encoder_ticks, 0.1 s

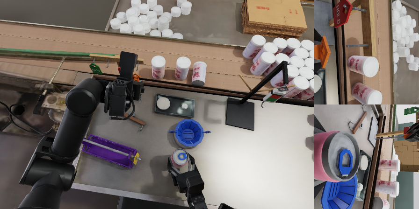R joints 22 -40 48 -130 -15 10 -34, 270 -31 76, 85 39 -35, 42 -91 0, 63. L joints -27 26 -13 -115 95 72 74, 511 168 199, 70 -6 -71, -8 -100 0, 18. Camera 156 37 785, 42 6 -90, 14 -99 0
2293,1597,2589,574,1873,2161,1660,63,1740,2340,1898,743,3131,2865,2892,18

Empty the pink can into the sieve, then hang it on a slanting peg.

2238,1548,2589,550,1840,2195,1780,22,1706,2417,1886,710,3224,2917,2828,0
